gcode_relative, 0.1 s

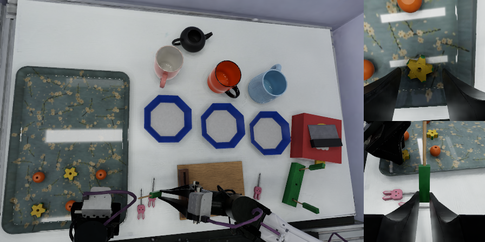R 199 119 90, 14 98 -14, 99 -14 2, 13. L 165 282 29, 62 -5 -78, -8 -100 0, 56. Camera 300 200 708, 15 -21 -97, -2 -98 21

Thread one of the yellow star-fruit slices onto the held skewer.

T1 G91 G1 X0.0 Y0.0 Z0.0 A0.0 B0.0 C0.0 S0.0
T2 G91 G1 X0.2 Y-0.4 Z0.2 A0.0 B0.0 C0.0 S55.8
